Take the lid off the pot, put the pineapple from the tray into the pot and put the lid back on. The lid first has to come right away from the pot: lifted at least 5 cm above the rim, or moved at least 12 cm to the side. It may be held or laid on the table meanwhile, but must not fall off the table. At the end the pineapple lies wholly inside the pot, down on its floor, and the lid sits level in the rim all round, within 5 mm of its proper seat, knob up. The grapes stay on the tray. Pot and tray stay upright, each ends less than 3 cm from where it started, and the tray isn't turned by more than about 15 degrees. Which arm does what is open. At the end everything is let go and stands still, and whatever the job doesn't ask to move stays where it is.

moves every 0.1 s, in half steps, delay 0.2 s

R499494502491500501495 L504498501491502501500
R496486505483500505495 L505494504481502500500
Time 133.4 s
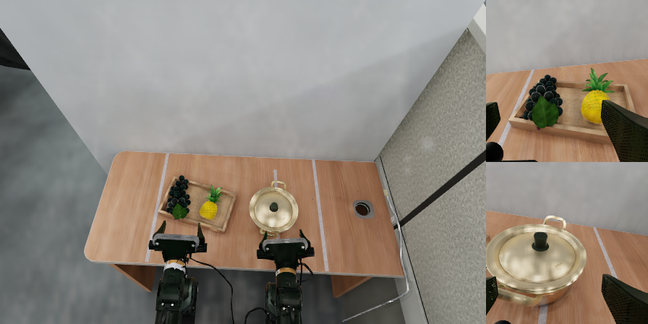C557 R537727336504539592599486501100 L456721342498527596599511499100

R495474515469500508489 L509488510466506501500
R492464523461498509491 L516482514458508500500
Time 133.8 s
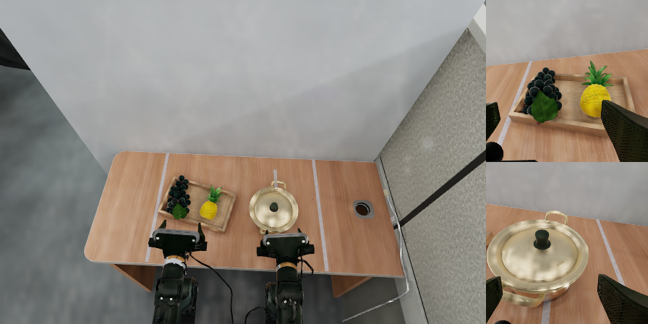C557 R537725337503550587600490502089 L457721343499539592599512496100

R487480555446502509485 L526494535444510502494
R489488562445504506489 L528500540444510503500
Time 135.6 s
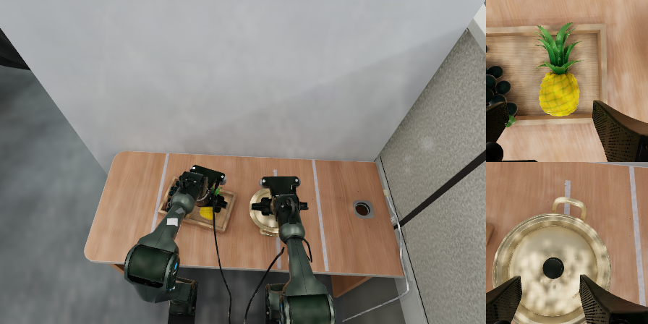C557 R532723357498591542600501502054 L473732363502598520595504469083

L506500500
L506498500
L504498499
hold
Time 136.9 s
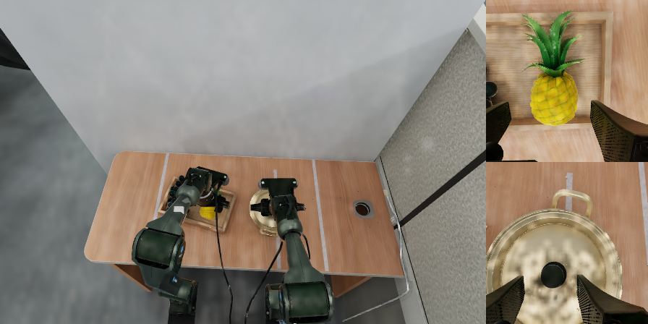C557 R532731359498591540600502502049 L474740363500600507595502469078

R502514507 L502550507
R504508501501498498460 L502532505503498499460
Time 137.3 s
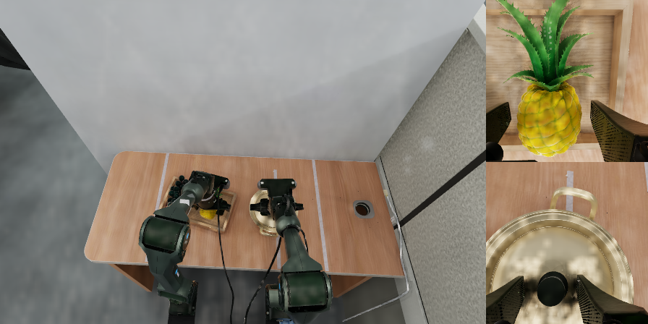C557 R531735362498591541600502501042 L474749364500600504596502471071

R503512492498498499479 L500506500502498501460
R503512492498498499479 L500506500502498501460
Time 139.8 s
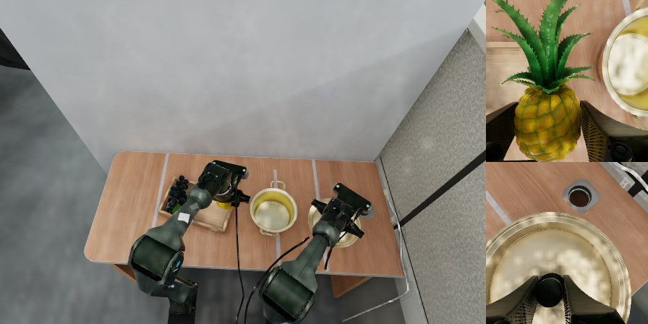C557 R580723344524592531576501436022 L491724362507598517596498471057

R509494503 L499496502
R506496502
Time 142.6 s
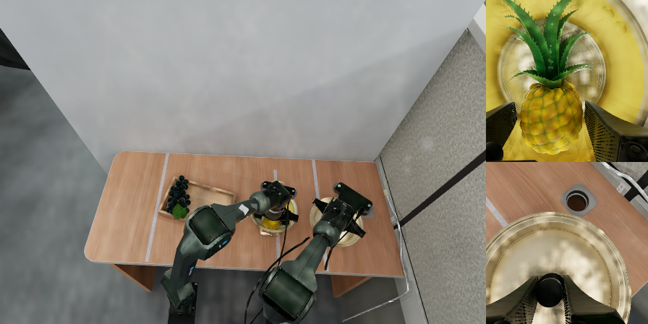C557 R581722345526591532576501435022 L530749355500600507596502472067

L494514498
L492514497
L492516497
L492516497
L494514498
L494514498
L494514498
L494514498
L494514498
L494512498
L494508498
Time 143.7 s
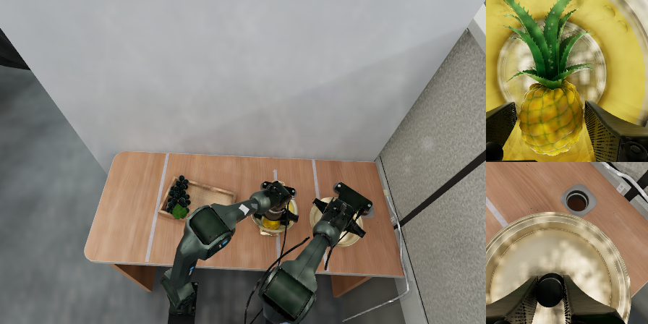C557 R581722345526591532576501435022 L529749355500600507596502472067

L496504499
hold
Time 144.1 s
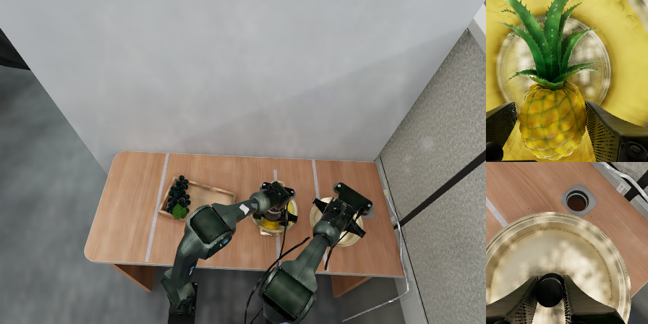C557 R581722345526591532576501435022 L529750355499600506596503472067

L500476500
L500450500
L501412503509500499500
L499382502517500495500
L479378512529500491500
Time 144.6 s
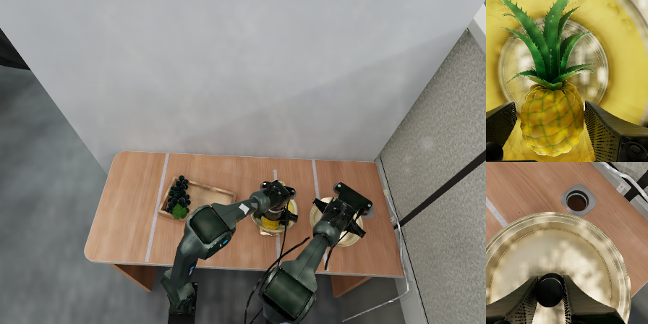C557 R581722345526591532576501435022 L529748355499600506596502472067

L457386521539502491500
R478500507500490500490 L412422539537502492500
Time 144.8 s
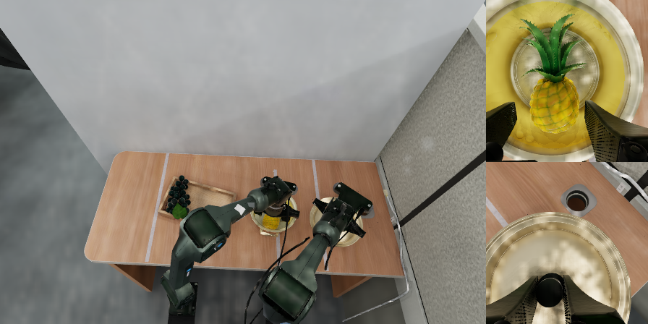C557 R581722345526591532576501435022 L529739355502599511596501472067

R455500514500480500490 L381456556534502493500
R421500525500466500490 L363476569531502492500
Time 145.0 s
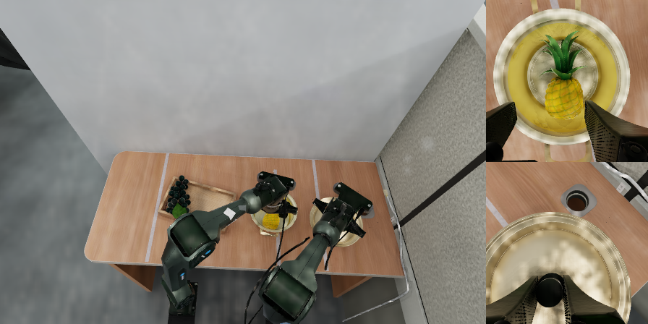C557 R581722345526591532576501435022 L525730357505598520596501471067

R396502531499456502490 L360480574531506492500
R380502534497450501490 L367478570531508492500
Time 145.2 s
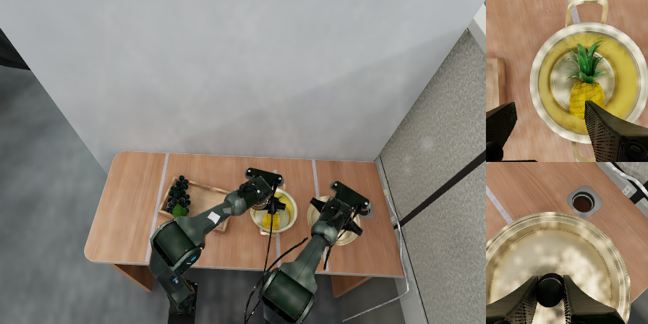C557 R577722346525591534580501440022 L515727361507596527596501472067

R374504532497450503490 L376478564528508493500
R371506529497450503490 L406480550524506493500
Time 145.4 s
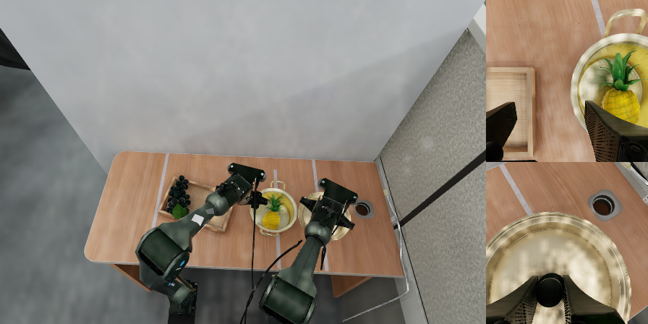C557 R569721350521590538587501450022 L502727367509594534596502472067

R374506528495450502490 L429482539519506494500
R374506528495450502490 L465486522514506496500
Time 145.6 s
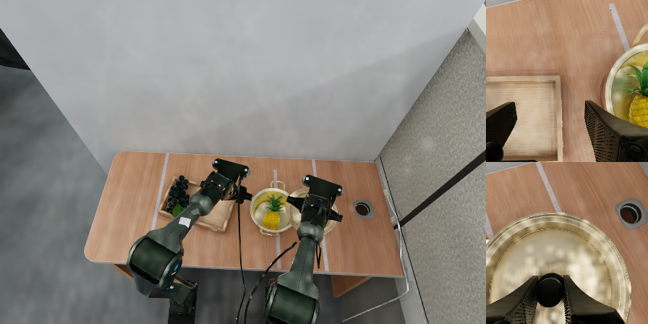C557 R559721354515590541593501465022 L492726372511591540596502470067

R377506529496450501490 L488488511510504497500
R403530523496462501490 L499488504505502498500
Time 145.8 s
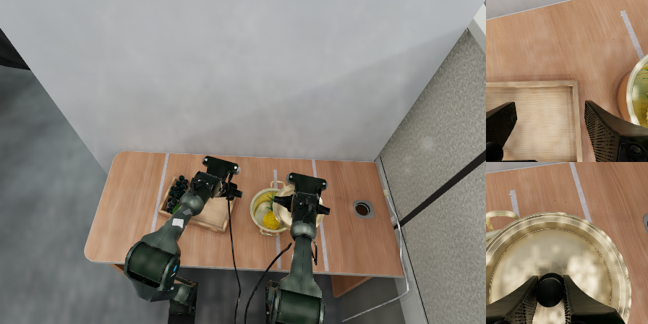C557 R548721357508590542598501479022 L486725375512589543595502469067

R428552519496472501490 L501488503
R460564511497484501490 L503488503
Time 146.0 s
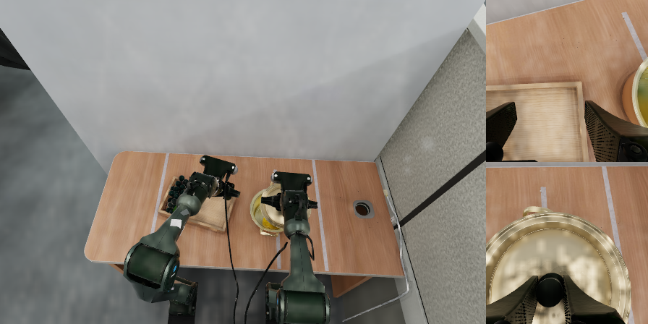C557 R538722360502591542600501493022 L485725375513589544595502468067

R484570503498492499490 L501488503
R494562498 L501488503
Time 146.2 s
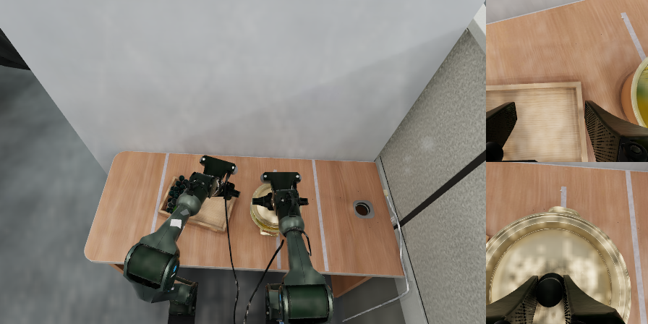C557 R533725361499591542600501501022 L485725375514589544595501468067

R499554497 L501488503
R501536498498500499521 L501488503
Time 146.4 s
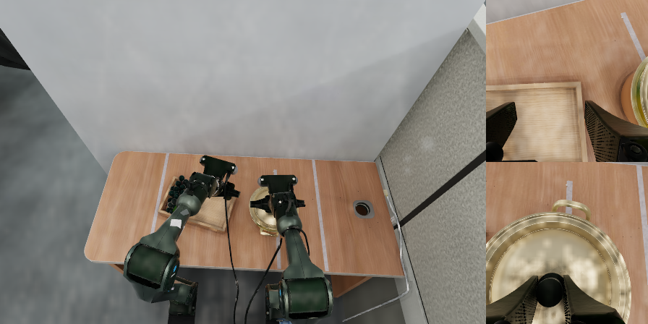C557 R532730362498591542600501503022 L485725375514589544595501468067

R499522497497500501521 L501488503
R499512496497500501517 L501490503
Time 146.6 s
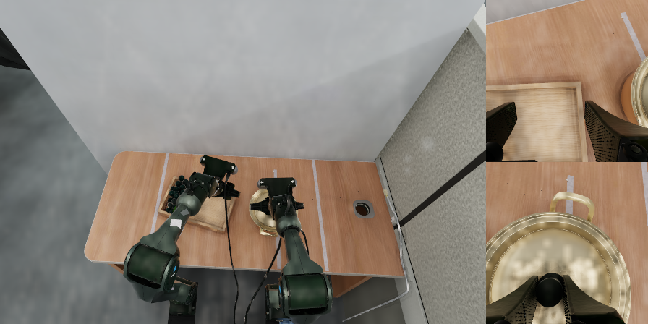C557 R532734362498591542600501503023 L485725375514589544595501468067

R500510494 L501492503
R498512493 L501494503
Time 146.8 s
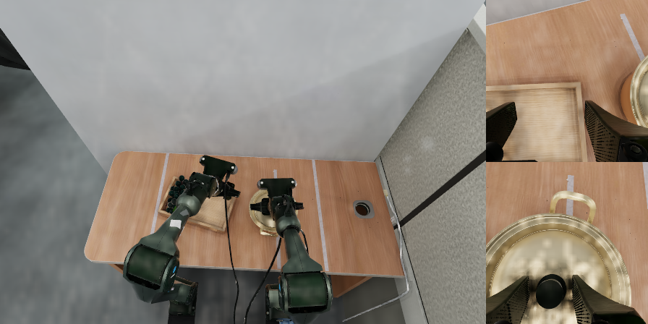C557 R532734362498590543600501503040 L485725375514588545595501468067

R498512493 L501496503
R499512491 L501496503
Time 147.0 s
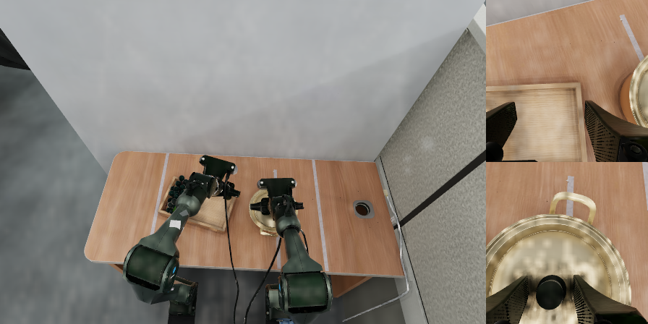C557 R531734362498590543600501503042 L485724375514588545595501468067

R498494482496500501505
R499476474496500501505
R499450460494500500511
R500428453496500501509
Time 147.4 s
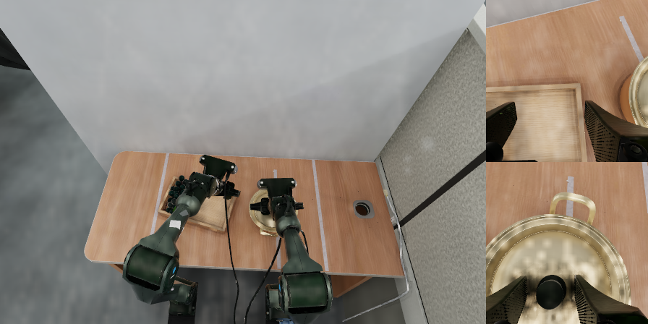C557 R532734362498590543600501503045 L485724376514588545595501468067

R498430457496500501509
R499444461496500501505
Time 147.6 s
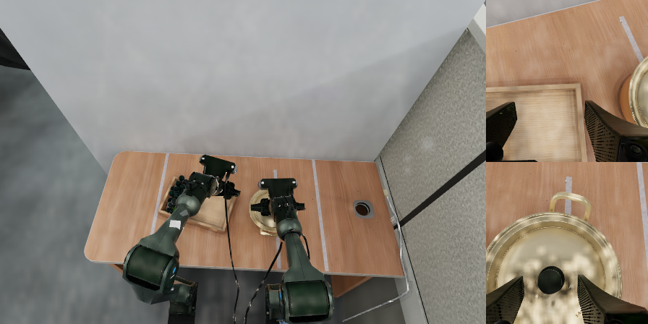C557 R532729359499590543600500502052 L485724376514588545595501468067

R497470471
R496488482
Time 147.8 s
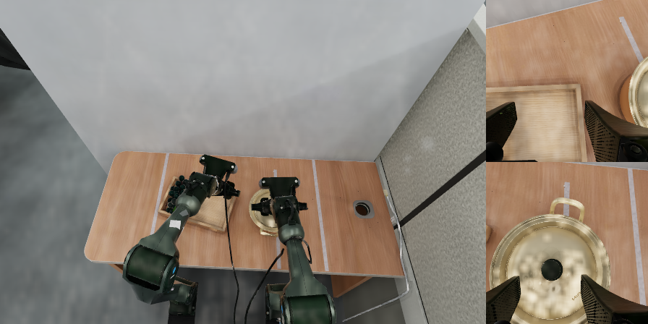C557 R532723357499590543600500502058 L485724376514588545595501468067

R496498488
R496500492
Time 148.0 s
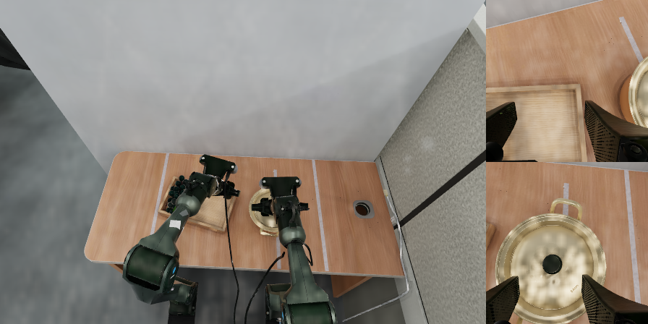C557 R532720355499590543600500502059 L485724376514588546595501468067

R496500492
R496500492
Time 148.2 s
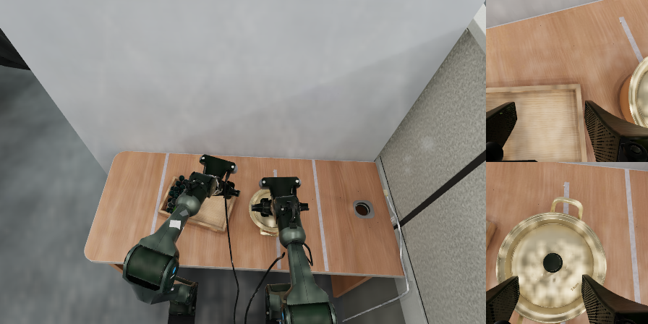C557 R532720355499590543600500502059 L485724376514588546595501468067

R498500493
R498500493
R498500493
R496500492
R496500492
R498500493
R498500493
R498500493
R496500492
R496500492
R498500493
R498500493
R498500493
R496502492
R496500492
R498500493
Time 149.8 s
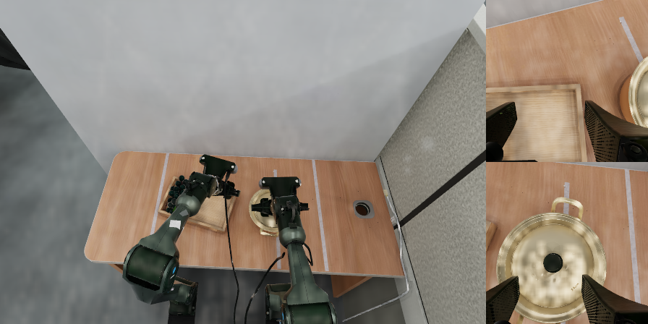C557 R532720355499590543600500502059 L485724376514588546595501468067

R498500495
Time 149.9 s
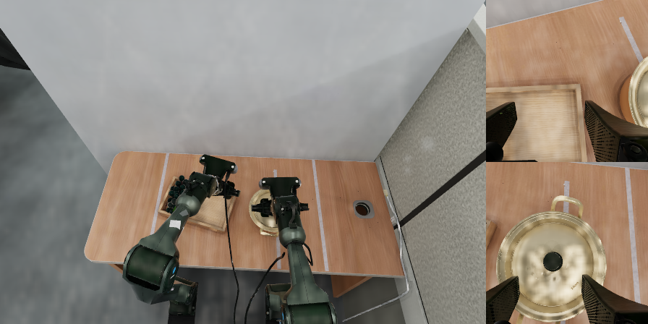C557 R532720355499591542600500502059 L485724376514588546595501468067

done
